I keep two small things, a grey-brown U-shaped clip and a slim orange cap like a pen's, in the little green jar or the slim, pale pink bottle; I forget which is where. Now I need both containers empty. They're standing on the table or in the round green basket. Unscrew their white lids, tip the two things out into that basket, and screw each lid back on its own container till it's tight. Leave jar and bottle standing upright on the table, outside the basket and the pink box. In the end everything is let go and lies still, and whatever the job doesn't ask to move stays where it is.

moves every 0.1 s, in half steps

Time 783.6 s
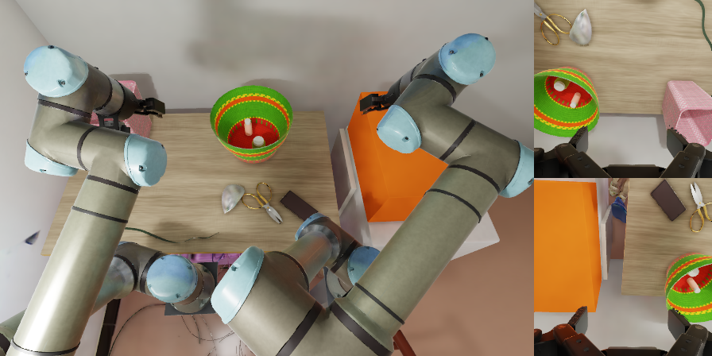C561 R569644382496588547400499493088 L413642378498587549400500496087

L513514509498498500500
L525528520494494498500
L547556538490490497495
L561572549488486497495
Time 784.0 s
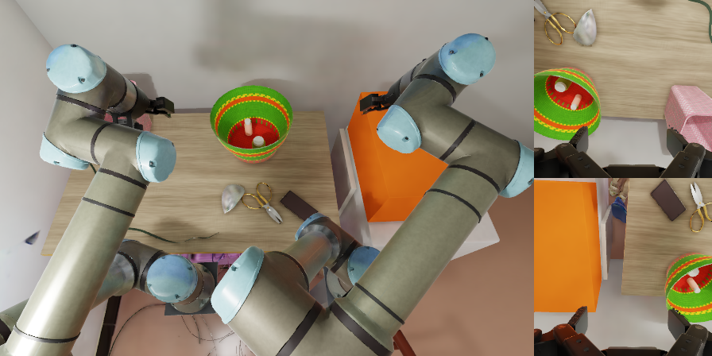C561 R569644382496588547400499493088 L418648382497589546400501491085

L578590560484484497493
L581594564482484495500
L585600569482482495495
L585600567482482493500
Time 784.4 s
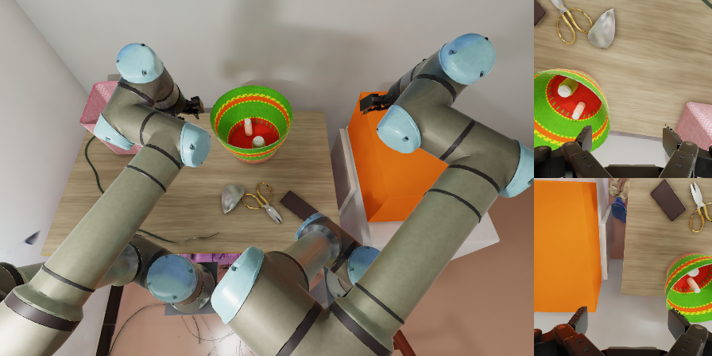C561 R569644382496588547400499493088 L433665394495593536402503480079

L585600567482482495495
L585600567482482495500
L587598567482482495500
L587598567482482493500
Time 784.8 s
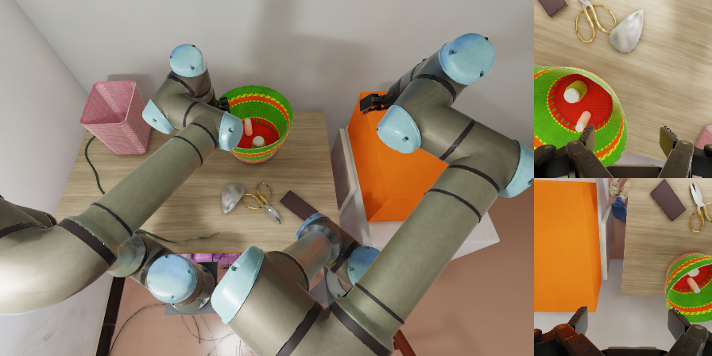C561 R569644382496588547400499493088 L448683406495597524405503469075

L585598567482482493495
L585600567482482495495
L583602564482482495495
L583604564484484495500
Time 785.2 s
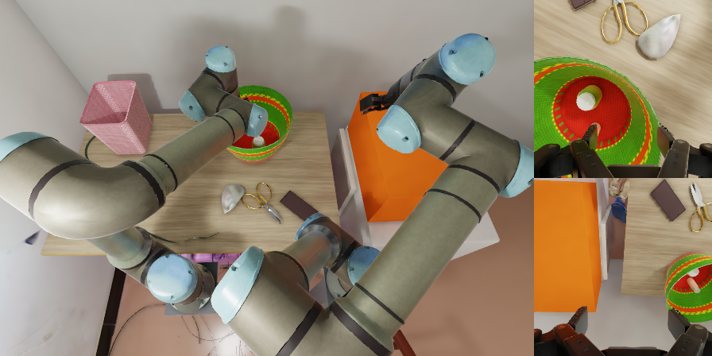C561 R569644382496588547400499493088 L464702418497599513409503458070

L580608562484484495500
L578608560484484495500
L572614554486486495500
L566618551488486495500
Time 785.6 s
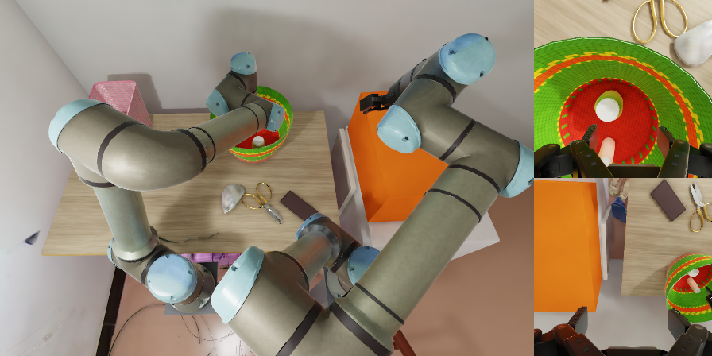C561 R569644382496588547400499493088 L477722429499600504414501449070

L547612536490490497500
L530600524492494499500
L513570509
L508548505
